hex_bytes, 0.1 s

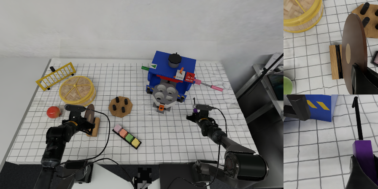R 344 824 404, 6 70 71, 100 0 -9, 21. L -267 711 309, 3 81 59, 99 4 -12, 4. Camera 910, 2 84 55, 100 -2 0

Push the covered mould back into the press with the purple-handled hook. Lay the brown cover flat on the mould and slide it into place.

7E67DA7908107F47F0FFF8A984F7587E1899975FFF
